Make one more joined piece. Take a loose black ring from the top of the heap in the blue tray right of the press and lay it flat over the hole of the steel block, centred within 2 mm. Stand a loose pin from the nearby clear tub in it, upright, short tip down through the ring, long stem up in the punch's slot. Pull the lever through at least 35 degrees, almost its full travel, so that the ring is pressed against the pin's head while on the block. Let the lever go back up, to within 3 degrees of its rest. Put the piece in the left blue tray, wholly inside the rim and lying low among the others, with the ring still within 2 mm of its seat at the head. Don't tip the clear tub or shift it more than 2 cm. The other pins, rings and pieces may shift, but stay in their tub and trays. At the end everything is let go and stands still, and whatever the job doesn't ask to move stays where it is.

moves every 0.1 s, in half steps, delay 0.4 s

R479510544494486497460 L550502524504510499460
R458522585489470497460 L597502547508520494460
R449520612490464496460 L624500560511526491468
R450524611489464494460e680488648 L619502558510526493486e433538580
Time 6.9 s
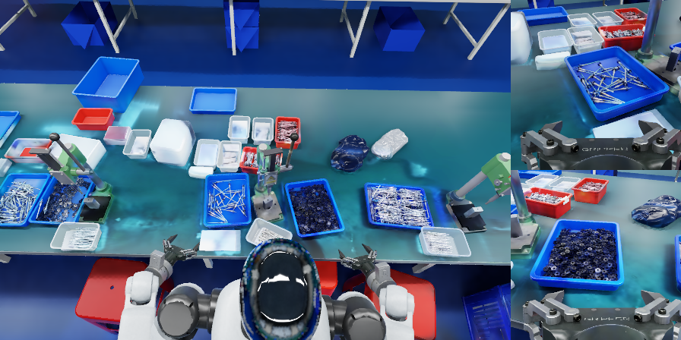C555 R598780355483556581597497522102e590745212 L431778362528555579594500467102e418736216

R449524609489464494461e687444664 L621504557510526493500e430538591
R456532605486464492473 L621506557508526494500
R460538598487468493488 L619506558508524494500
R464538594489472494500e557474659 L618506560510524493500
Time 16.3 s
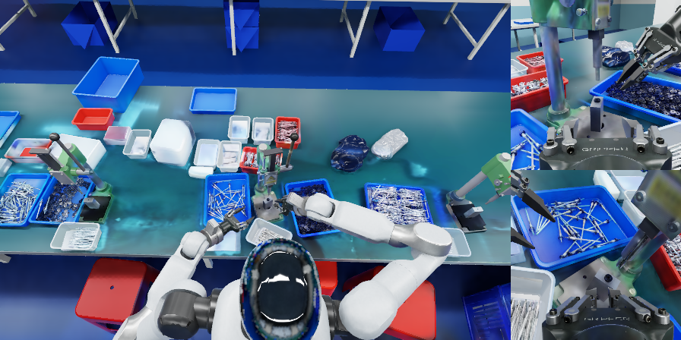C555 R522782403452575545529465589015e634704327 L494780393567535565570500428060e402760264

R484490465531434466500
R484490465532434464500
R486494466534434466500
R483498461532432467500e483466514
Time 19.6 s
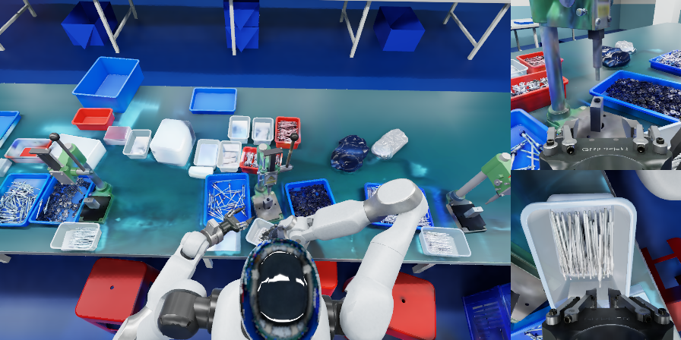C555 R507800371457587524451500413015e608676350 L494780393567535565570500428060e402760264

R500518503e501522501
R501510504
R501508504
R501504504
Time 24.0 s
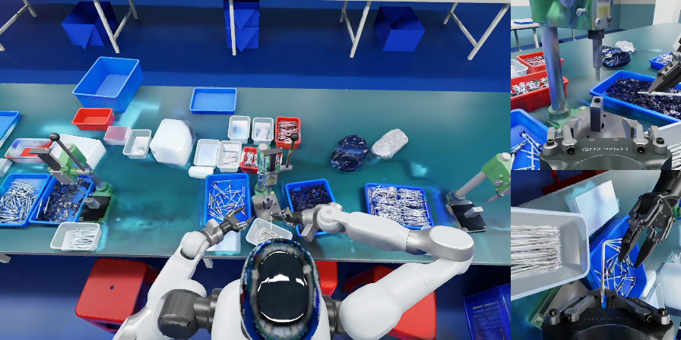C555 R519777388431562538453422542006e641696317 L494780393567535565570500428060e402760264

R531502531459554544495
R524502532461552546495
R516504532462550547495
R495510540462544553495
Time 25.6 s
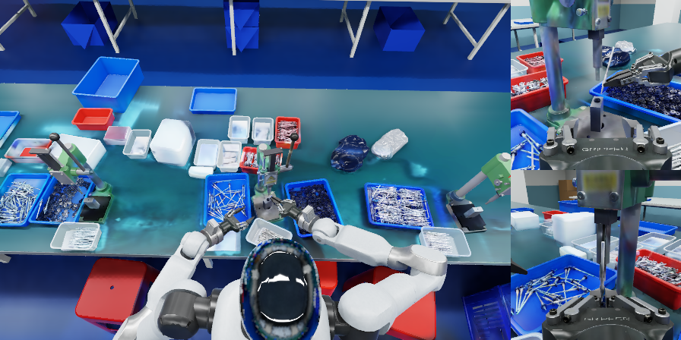C555 R518781413434530569572500570006e637724314 L494780393567535565570500428060e402760264

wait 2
R496504501
R494510503
R493512504499500501495
R494512506
R496510501
R496510499
R497510497
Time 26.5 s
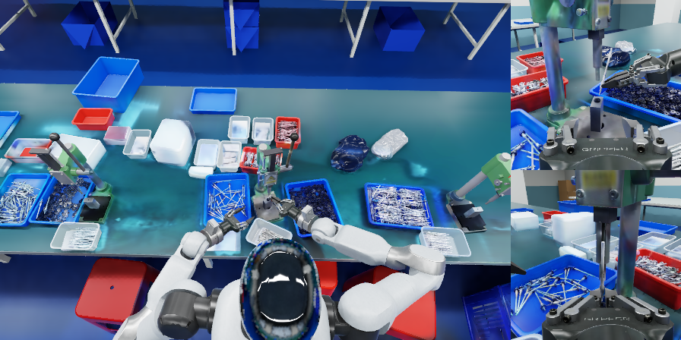C555 R517782413434530569572500569006e636725315 L494780393567535565570500428060e402760264

R499508499
R499506499
R499506499
R497506497
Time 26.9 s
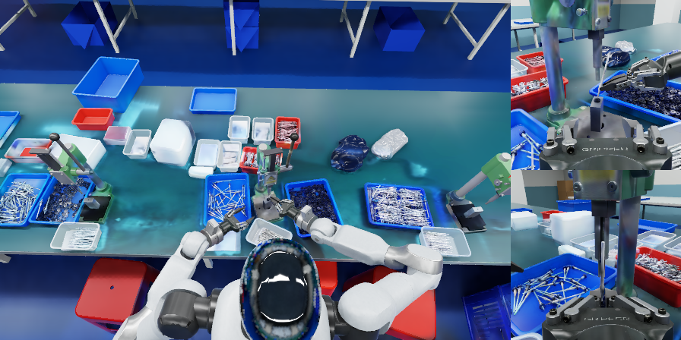C555 R517784414434530569572501569006e635726315 L494780393567535565570500428060e402760264

R497504497
R497502497
hold
hold
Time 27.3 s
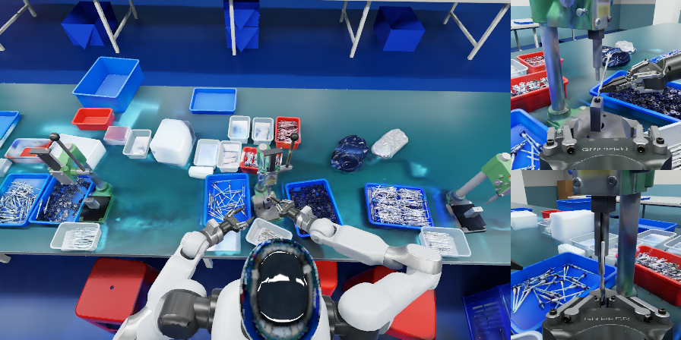C555 R517785414434530569572501569006e635726315 L494780393567535565570500428060e402760264

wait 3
R500502500
R500506500
R500508500497500497495
R499508501
R497504503493500493495
R499504504489500489495
R499500504489500489495
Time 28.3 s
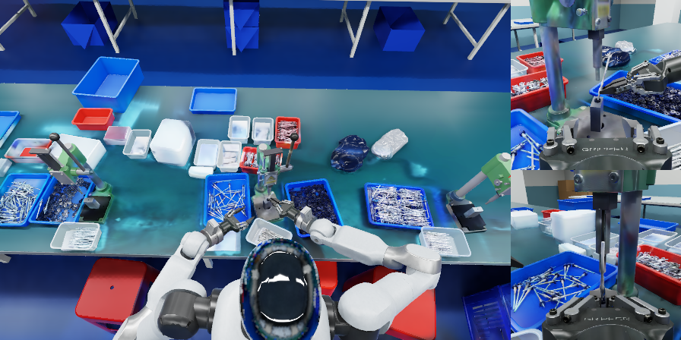C555 R516786414434531568572501569006e635726316 L494780393567535565570500428060e402760264

R499498504489500489495
R497498503489500489495
R497496503489500489495
R497498503490500490495
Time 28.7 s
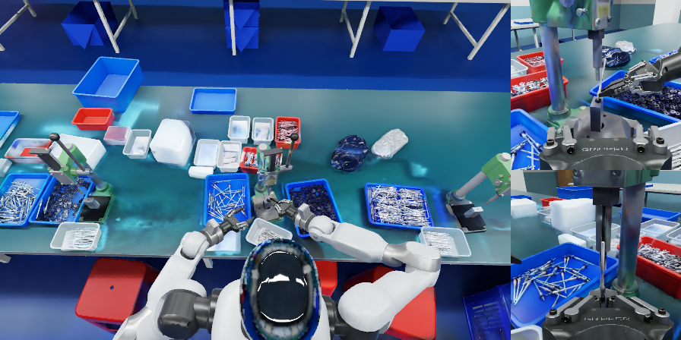C555 R516787414436539566572501570006e634725318 L494780393567535565570500428060e402760264

R499498504490500490495
R499498504493500493495
R499498504496500496495
R500498503
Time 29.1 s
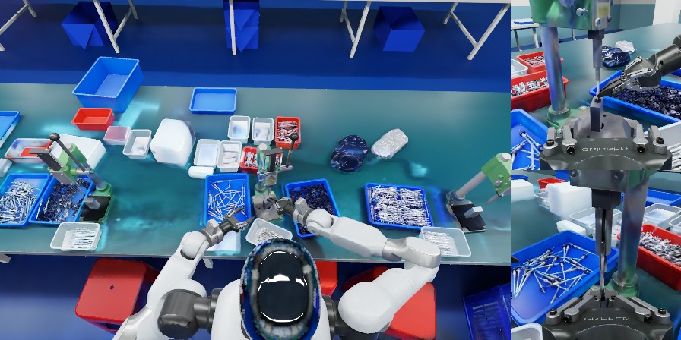C555 R516788415439549562572501570006e633723321 L494780393567535565570500428060e402760264

hold
hold
hold
hold
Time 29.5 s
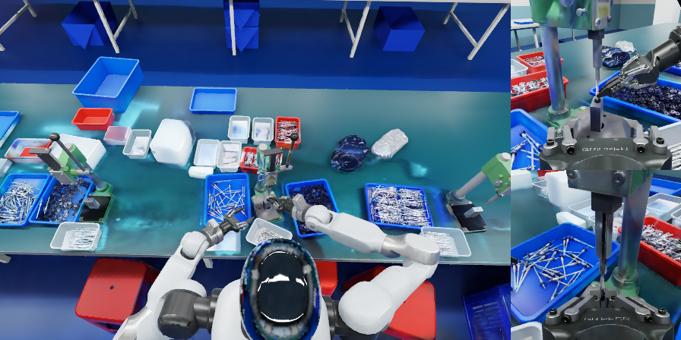C555 R515788415441554560572501570006e633721323 L494780393567535565570500428060e402760265

hold
L507448504
L514394508
L520352511
L520354508e422444597
L518358510e368382626
L516368507503502506500
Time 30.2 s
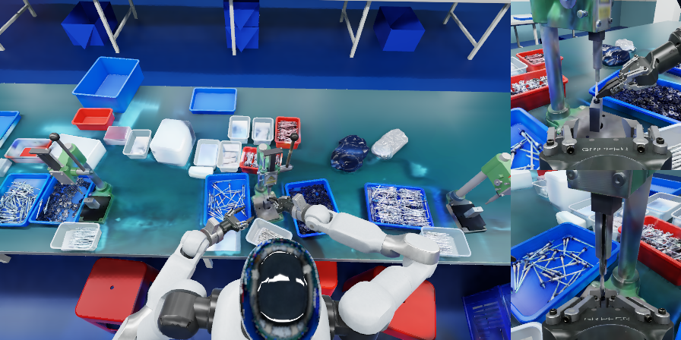C555 R515788415441554560572501570006e633721323 L495772394567537565570499429060e399758270

R499498501501500499509 L521368504
L520368505504504501500e444376602
L520370508506504500500
L519368513507502499500
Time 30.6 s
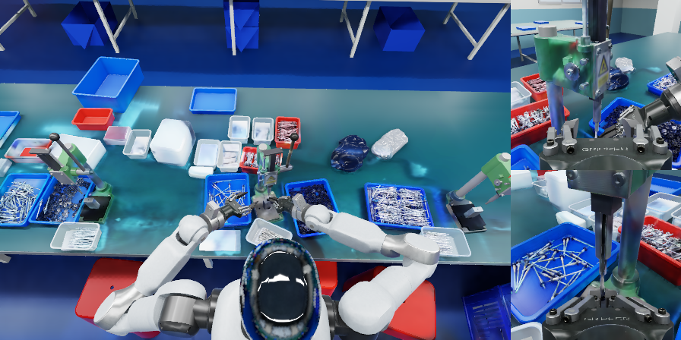C555 R515788415441554560572501570006e633721323 L499743396567536565570498429060e386745289

L521370513507502499500e489402574
L519372518507502499500e495402565
L524376524507502496500
L529380528508504494500
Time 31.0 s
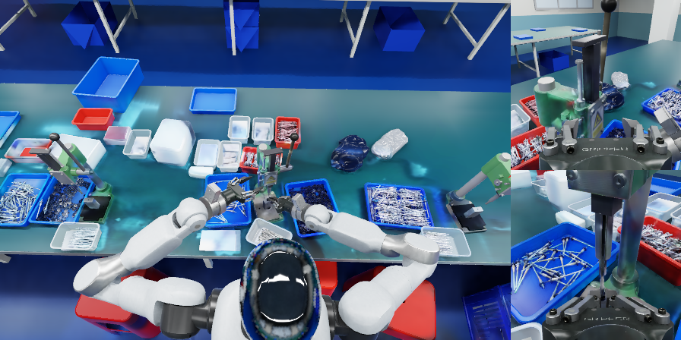C555 R515788415441554560572501570007e632721323 L503717397569534564568498427060e377723308

L546406542506504494500
L559430557504502496500
L567470563
L564496566
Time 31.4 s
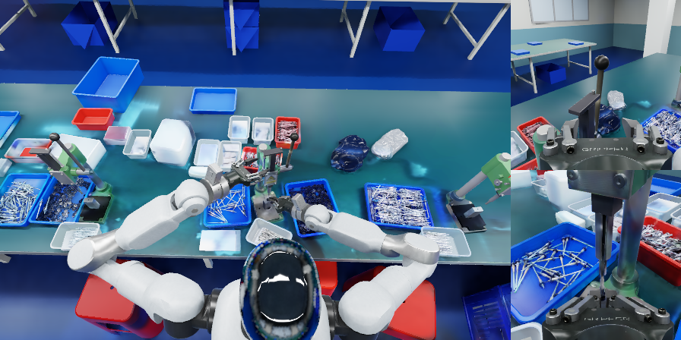C555 R515788415441554560572500570007e632721323 L509691401572528563566500425060e379708324

L547510549e534474545
L530506532e514462520
L509500517
L503504506
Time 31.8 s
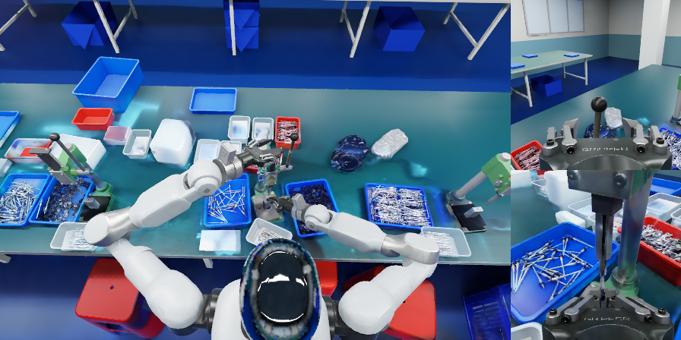C555 R515788415441554560572500570007e632721323 L522683412573525563565500424060e388702338

hold
hold
hold
hold
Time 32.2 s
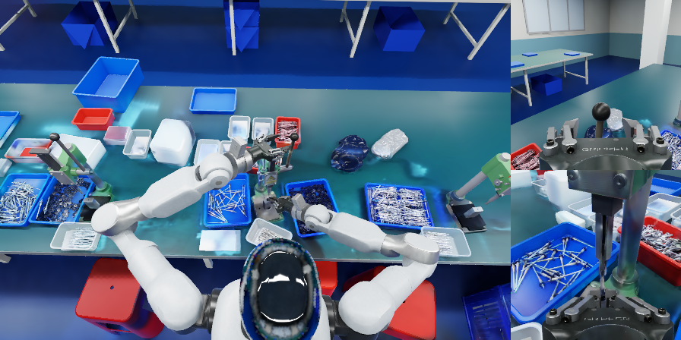C555 R515788415441554560572500570007e632721323 L526684416573526563565500424060e392698343

L520506517500498500486
L540512534500498500486
L551518536500500500490
L543518539e529472528
L531516528e516460515
L519508518
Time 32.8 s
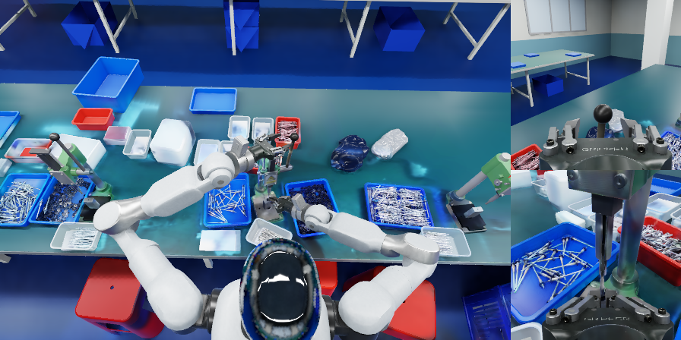C555 R515788415441554560572500570007e632721323 L530685419573526564566500425050e394698345

L510504507499500501460
L504502501500500500460
L500502500500500500464
L499502501500500500470e497492497
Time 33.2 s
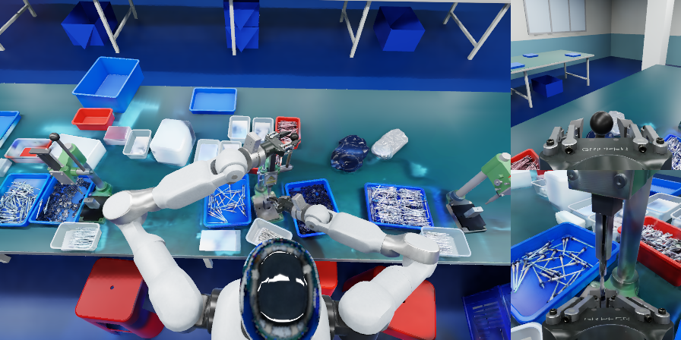C555 R515788415441554560572500570007e632721323 L537687425572525564566500425047e399694350

L499500501500500500470
L499502501500500500470
hold
hold
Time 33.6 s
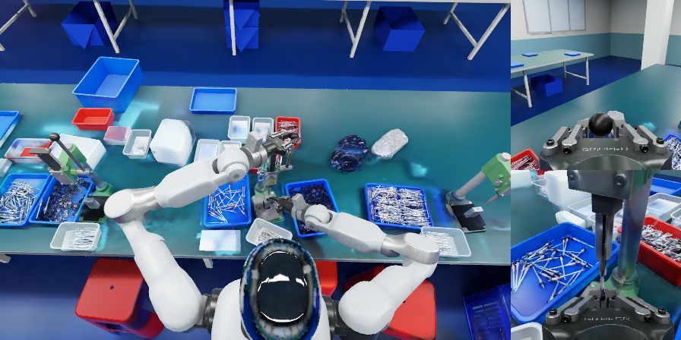C555 R515788415441554560572500570007e632721323 L537687425573525564566500425031e400694350

L504502482509500503490
L510504462520500505490
L516514432533500510490
L523520414543502511490e489500492
L527534401545504514490e494504494
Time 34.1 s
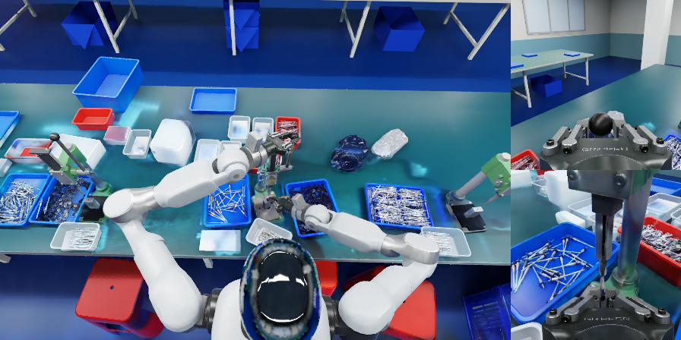C555 R515788415441554560572500570007e632721323 L537687424572524564566502425031e399693350

L529544396545504514490
L527552404543504514490
L526558411540504514490
L522558426531504511490
